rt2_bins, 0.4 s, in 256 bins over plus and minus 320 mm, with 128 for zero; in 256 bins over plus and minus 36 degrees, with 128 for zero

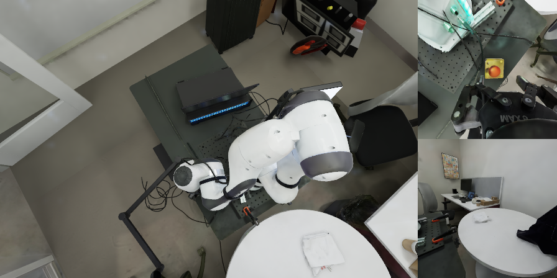R 259 -98 226, -9 14 -99, 82 57 0, 84. Camera 242 -50 1279, -13 -21 -97, -86 52 0

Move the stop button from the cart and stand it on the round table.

0 128 128 128 128 128 128 0
